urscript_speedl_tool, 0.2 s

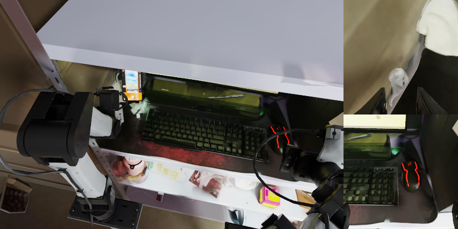R 335 487 249, 16 53 83, 98 0 -18, 98. L -250 676 517, -36 59 72, 93 18 31, 30. Camera 718, 0 80 59, 100 -1 0

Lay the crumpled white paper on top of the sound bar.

speedl(in_tool([0.000, 0.000, 0.000, 0.00, 0.00, 0.00]), a=5) # right
rq_move(0) # right
speedl(in_tool([0.000, -0.004, 0.027, 0.00, 0.00, 0.00]), a=5) # left
rq_move(177) # left
